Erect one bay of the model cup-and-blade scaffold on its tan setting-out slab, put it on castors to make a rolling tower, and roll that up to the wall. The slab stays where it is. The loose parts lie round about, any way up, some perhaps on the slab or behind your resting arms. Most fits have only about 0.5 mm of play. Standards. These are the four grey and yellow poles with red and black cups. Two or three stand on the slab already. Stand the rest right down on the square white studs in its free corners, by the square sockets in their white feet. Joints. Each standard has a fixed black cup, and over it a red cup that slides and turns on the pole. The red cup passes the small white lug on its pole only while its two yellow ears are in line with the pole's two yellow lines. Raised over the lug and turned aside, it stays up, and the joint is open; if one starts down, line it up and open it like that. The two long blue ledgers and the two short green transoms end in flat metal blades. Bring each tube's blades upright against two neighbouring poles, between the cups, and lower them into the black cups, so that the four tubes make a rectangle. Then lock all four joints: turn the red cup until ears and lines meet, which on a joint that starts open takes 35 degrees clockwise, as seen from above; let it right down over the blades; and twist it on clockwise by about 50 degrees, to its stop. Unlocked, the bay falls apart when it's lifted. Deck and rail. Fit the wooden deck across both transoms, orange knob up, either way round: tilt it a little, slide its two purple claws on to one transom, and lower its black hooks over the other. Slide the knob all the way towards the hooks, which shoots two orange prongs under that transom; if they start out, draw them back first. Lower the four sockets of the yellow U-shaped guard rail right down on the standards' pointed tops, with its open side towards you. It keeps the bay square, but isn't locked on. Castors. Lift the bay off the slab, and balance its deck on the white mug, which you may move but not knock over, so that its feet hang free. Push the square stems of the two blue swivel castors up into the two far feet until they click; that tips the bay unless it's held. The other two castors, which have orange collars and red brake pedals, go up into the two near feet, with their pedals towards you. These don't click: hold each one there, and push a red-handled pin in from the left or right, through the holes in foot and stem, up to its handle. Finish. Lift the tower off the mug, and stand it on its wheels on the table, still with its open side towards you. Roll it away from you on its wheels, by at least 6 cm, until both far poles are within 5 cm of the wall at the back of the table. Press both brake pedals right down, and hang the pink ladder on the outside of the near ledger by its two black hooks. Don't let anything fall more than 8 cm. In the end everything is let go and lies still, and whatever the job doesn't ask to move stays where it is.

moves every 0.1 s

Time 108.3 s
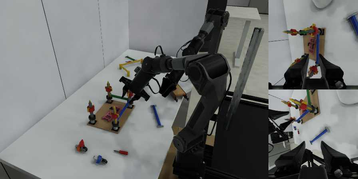C533 R533639448443567452536573558049 L492634433454585525580552470031

R500496483492499492484 L492478480
R501497484493500490491 L492478480
R500497483494500489500 L491476477500500499500
R500497480492500487500 L488471472
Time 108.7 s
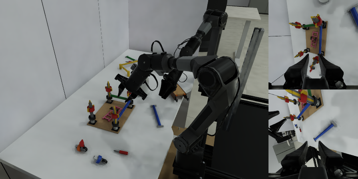C533 R532637441451568445544574551033 L488625423454586524580551470031

R501499486495500490500 L493478481
R501500486495500487500 L497487492
R500499483493501482500 L500495499
R500501483494502479500 L500496501
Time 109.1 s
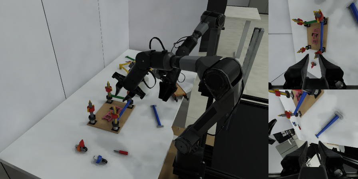C533 R532637435462570440556569545033 L486622419454586524580551469031

R501503485496503477500 L501497502
R501505491499505476500 L500497502
R501507496502506476500 L500497501
R500509501505508477500
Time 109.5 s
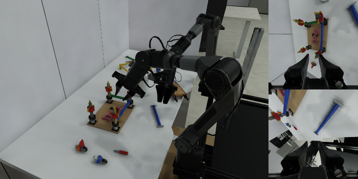C533 R531638432478578441574553541033 L486621420455586524581551470031

R499510505506509478500
R498510510508510479500
R497510513509511480500
R496510516511513481500
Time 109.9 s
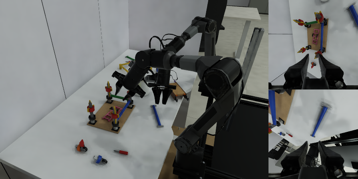C533 R530641434490586450588531536033 L486621420455586524581551470031

R495510519512514482500
R495509520512514484500
R496507519511513487500
R498505516509511490500
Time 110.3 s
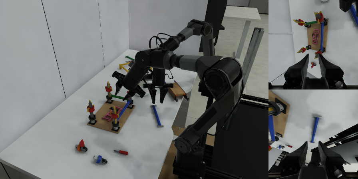C533 R527644440497593462596513525033 L486621420455586524581551470031

R498504513508509492500
R499503511507508494500
R499503511506507494500
R499503510505507495500
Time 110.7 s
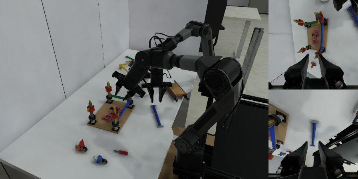C533 R526645443500595469598506518033 L486621420455586524581551470031

R499502510505507495500
R499502508504506496500
R500501506503503497500
R501500503502502498500
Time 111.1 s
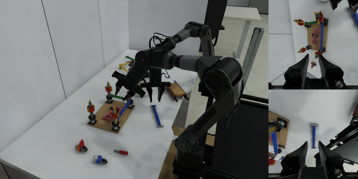C533 R525646445501596473599502513033 L486621420455586524581551470031

R502500502
R503500501
R503500501
R503500501
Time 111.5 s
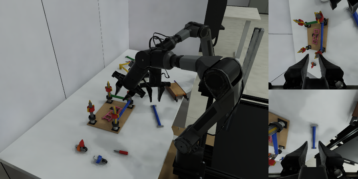C533 R525646446502596474599502512033 L486621420455586524581551470031

R503500501
R502500500
hold
hold
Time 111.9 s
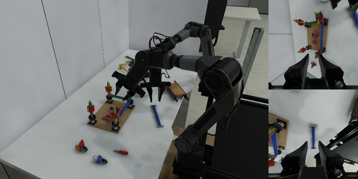C533 R525646446502597474599501512033 L486621420455586524581551470031

hold
R502514495
R503528491
R502535490
R501535488
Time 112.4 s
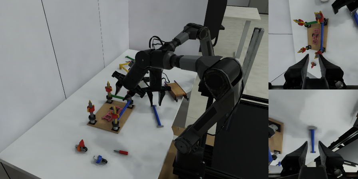C533 R526653445503597476599500511033 L486621420455586524581551470031

R501528489
R500523490
R500514492
R500507494
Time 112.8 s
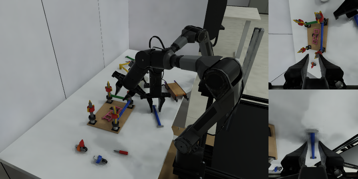C533 R526660443503597476599500511033 L486621420455586524581551470031

R501503495
R501502496
R501502496499499500491
R501502496499499500491
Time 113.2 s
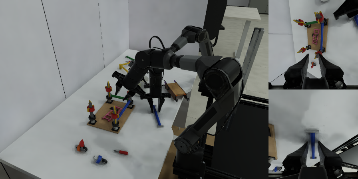C533 R526660443503597475599500511027 L486621420455586524581551470031

R501502497499499500482
R500502498499499500484
R500501499500499500488
R500501500500499500491
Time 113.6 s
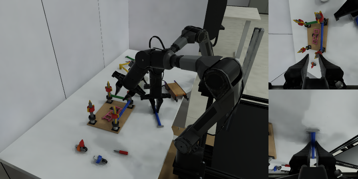C533 R526660442503597475599500512011 L486621420455586524581551470031

R500501500500500500495
R500501500500500500495
R500489501500500500495
R499478503
R499468503
R499460503
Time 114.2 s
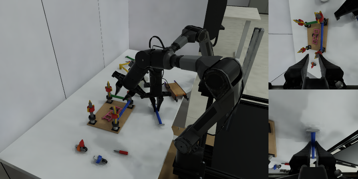C533 R527656442504597474599499513011 L486621420455586524581551470031

R498467503
R498479503
R498488504
R498491503
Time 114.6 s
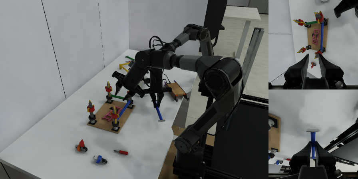C533 R527652442504596474599499513011 L486621420455586524581551470031

R497491503
R497491503
R498492502
R498494502
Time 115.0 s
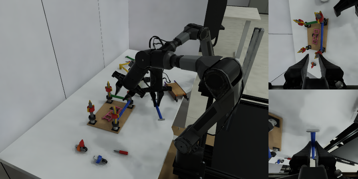C533 R527650442503597474599500513011 L486621420455586524581551470031

R499497501
hold
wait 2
R497493500497500508490 L506500503505498495500
R495485500494500515490 L512500506510495490500
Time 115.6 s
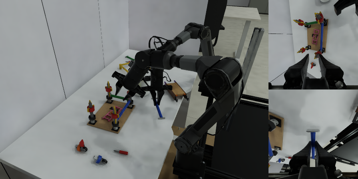C533 R527649443502597474599501512011 L487621420456586525581550471031

R493480499491500522490 L517499508514493486500
R491479497490499524490 L519498510516493485500
R492479497490498525490 L520497510517493485500
R492479496490498525490 L521497510517493485500
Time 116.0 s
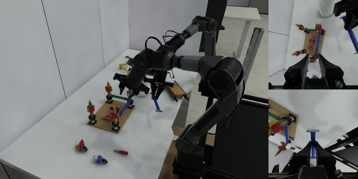C533 R524641444476590463595529508011 L492620423468587538591539488031

R493478496490498525490 L522499509516492485500
R492478495490498526490 L522501508516493484500
R492478495490499526490 L522501507516493484500
R491478496491499526490 L522500508516493484500
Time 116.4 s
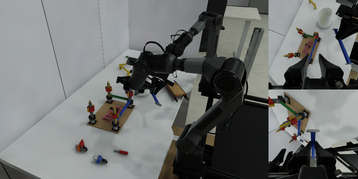C533 R521634444453576455584555505011 L498620426478583551597524503031

R488482496492500526490 L523500509516493484500
R484486497494501526490 L523500508516493483500
R480493498497503526490 L523500508516493483500
R477498500500505527490 L523500509516493484500
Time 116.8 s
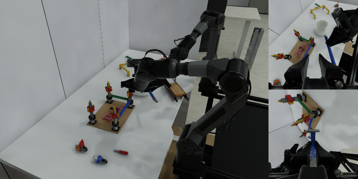C533 R516629444434557451565576499011 L504619429487576564599504515031

R477500501502506527490 L517500506511495489500
R480503503503506526490 L510501503506498494500
R486500502503504527490 L506501500502500498500
R491497500503503527490 L504502499
